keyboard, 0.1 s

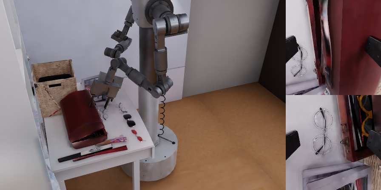R -265 1180 1689, -29 85 -44, -89 -41 -18, 94. L -290 1132 1534, -39 91 -15, -85 -42 -32, 94. Base. Camera 1303, 0 56 83, 100 0 0

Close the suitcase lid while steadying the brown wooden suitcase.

R> d2 r1 w1 L> d1 f2 w1 x1
